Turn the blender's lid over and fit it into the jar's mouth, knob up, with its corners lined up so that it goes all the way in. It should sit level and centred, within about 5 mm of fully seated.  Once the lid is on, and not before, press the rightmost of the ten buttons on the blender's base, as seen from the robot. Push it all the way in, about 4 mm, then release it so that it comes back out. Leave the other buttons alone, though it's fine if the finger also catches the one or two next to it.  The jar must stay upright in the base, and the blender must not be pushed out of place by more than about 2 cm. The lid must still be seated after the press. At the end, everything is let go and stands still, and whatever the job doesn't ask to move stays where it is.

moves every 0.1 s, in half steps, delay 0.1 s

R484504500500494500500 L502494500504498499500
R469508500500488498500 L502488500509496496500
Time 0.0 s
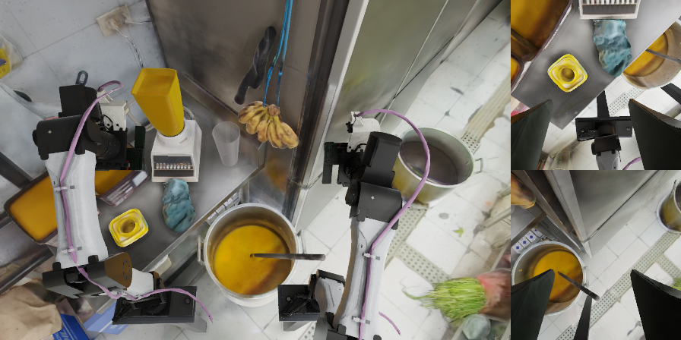C560 R553666352499557582600499502087 L418664351501589546600500498087

R445516498502480499490 L504478501517494492500
R426520498505474497490 L505466503525490490500
R420518496507472498494 L508456500530488487500
R420518496507474498491 L511452497533488486500
R422522499504476499491 L511454497531488483500
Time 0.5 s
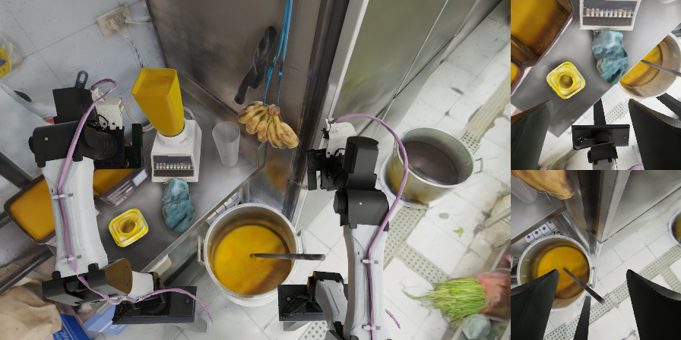C560 R539669352484556581598497521075 L418661352501584555600498502087

R420522498504476499495 L513456497532488481500
R447516499502484500500 L511466499522492485500
R445516498504484501492 L513466497522492485500
R436514500506480500492 L510462501527490484500
R420522498504474499495 L511458499531488483500
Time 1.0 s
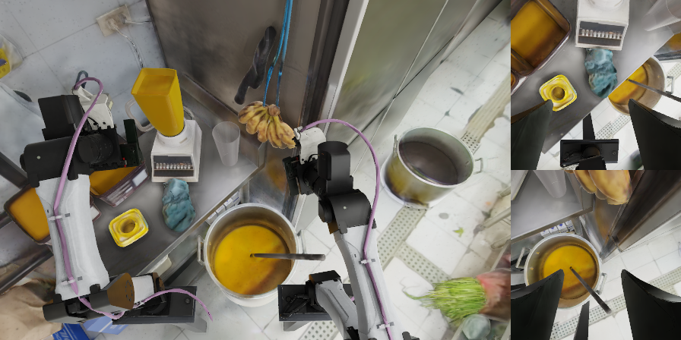C560 R524674352470555578592496539063 L419655352503574568599490507087

R445516498502484499500 L510462494524492486500
R444520500500484498492 L512462495522492485500
R435522502502480499492 L510462501524492486500
R419526500502476499495 L510460501529490485500
R443524498500482498500 L510466494522492485500
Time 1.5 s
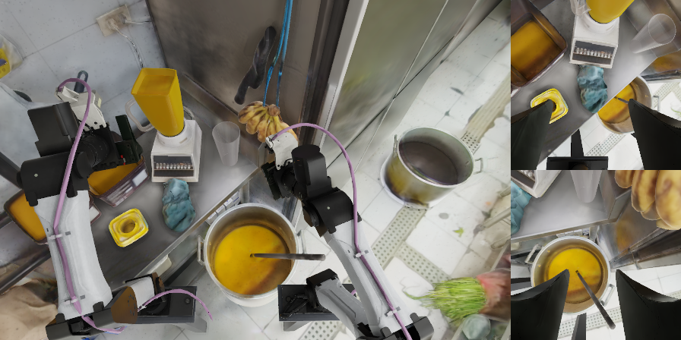C560 R509677351456553573583493555053 L420650353503562578598483510087

R443524498500482498492 L510464492522492485500
R434522500504478499492 L509460498525490484500
R418526499504472499495 L509458498529490485500
R441526497501480496500 L508466494522492485500
R439524495501476496491 L508466492522492485500
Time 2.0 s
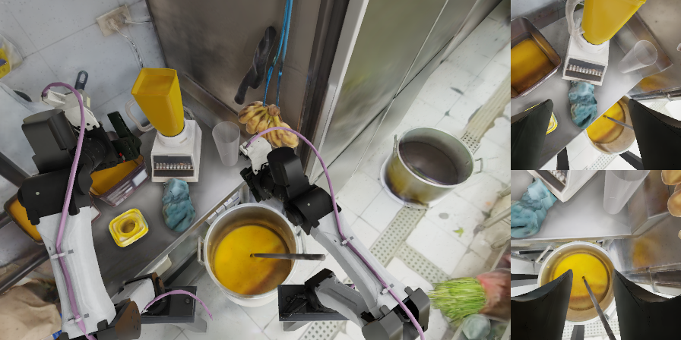C560 R495681351446552566574492567045 L421644353501549587596475513087

R429522496505472497491 L509462496524492486500
R415526495505468497495 L509458496527490484500
R434524491501474496500 L508466494522492487500
R435524489503472497492 L508466494522492487500
R423516493504468499492 L507464498524490486500
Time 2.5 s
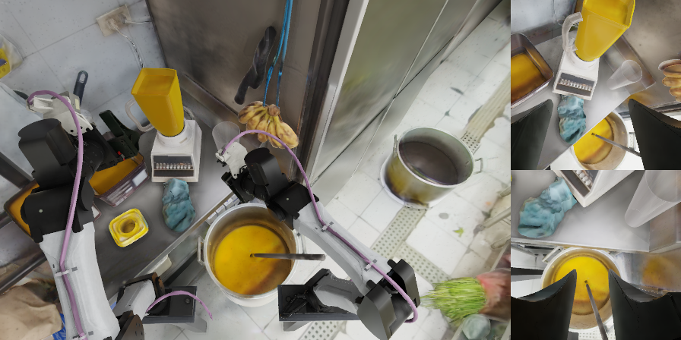C560 R482686351438553557563490577034 L422638353500536593593466513087

R409520491504464499495 L507460498527488484500
R430512492504470499500 L506468493520492487500
R425498493508470502494 L506472493518492488500
R414486497511468507494 L505470497519492490500
R400492497511462507500 L505468497521490489500
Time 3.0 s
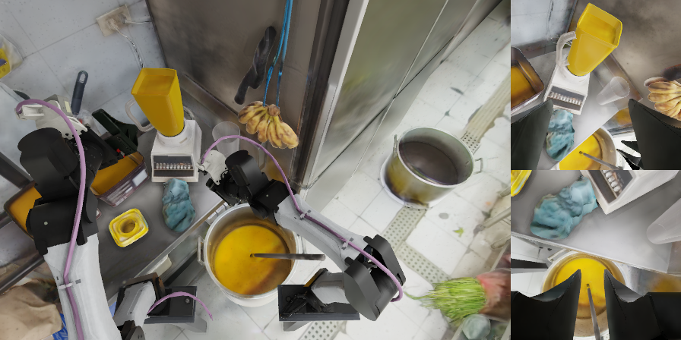C560 R469694350431556546548488587024 L423633353497523597590459513087

R423492495507470504500 L503474495517492492500
R423494495507470504500 L502480492512494493500
R412492496509468506500 L501484496510494494500
R400498495509464506500 L501484496507496496500
R420500492507470504500 L501486496507498498500
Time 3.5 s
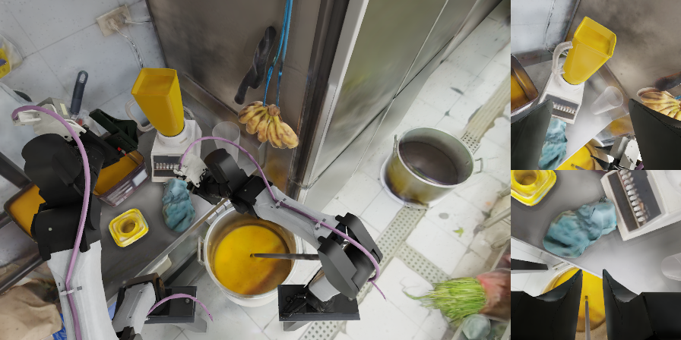C560 R454698350424556534532487594022 L423631353494517598588455513087

R420498492507470506500 L501484494507498498500
R412494496509468506500 L501486494507498498500
R400500495509464506500 L501486494507498498500
R418500491507470506500 L503488495
R418502491509468506500 L502494499
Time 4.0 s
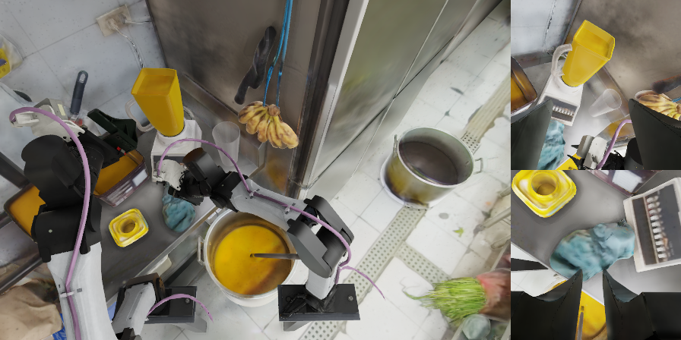C560 R440704350421557521516486598022 L423630353493514599587453513087

R411498494508466508500
R399504493508464508500
R418504489507470506500
R421506486505468505500
R415506486505466505500
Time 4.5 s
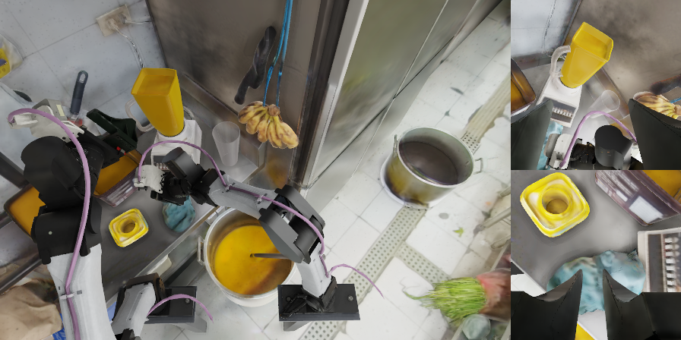C560 R426709350418556509499484599022 L423629353493513599587453513087

R404510488507464506500
R423512484505468503500
R428512482505470503500
R431506486505472505500
R431502488504472507500
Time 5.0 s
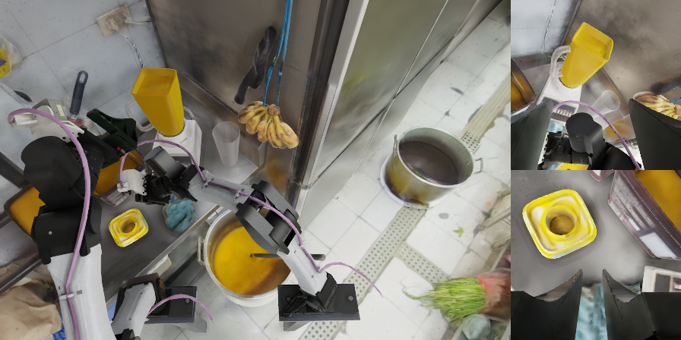C560 R412713350418557497484482597022 L423629353493513599587453513087

R440506485503474505500
R448506485503478505500
R455500484502480507500
R461498484502482507500
R465498485501484504500
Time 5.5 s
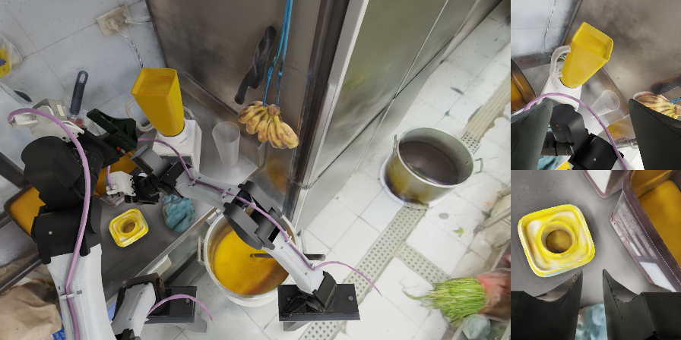C560 R404716350419557489474481595022 L423629353493513599587453513087

R467500485501486504500
R467502485501486504500
R469504484501486504500
R473502485501488504500
R479500486499488504500
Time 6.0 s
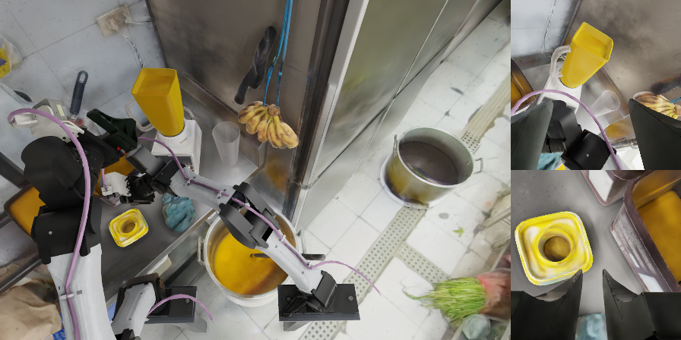C560 R400717349419557486469480593022 L423629353493513599587453513087

R483498485499490504500
R483496485499492504500
R485496486499492504500
R485496488499492504500
R488500489499494504500
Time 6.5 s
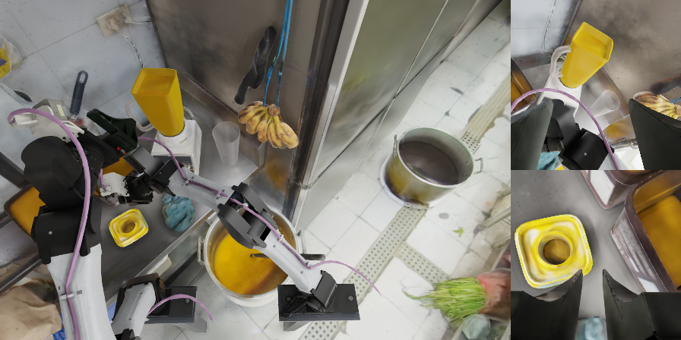C560 R399717349419557484467480592022 L423629353493513599587453513087

R494502490
R497502495
hold
hold
hold
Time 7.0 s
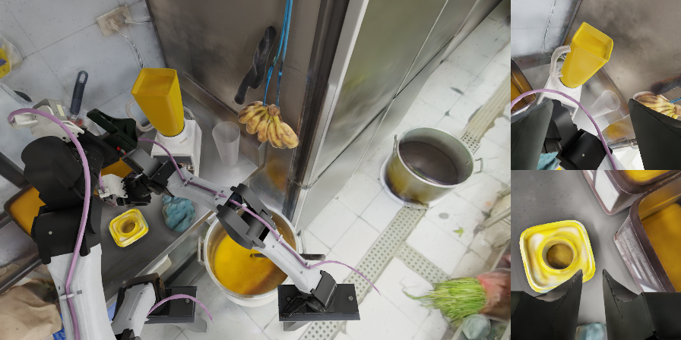C560 R398716347419556482465480592022 L423629353493513599587453513087

R502504500
R502506500
R504506501
R502506500
R502506500
R502506500
R493516496500502500500
R481526493498504500500
R469542486498508500500
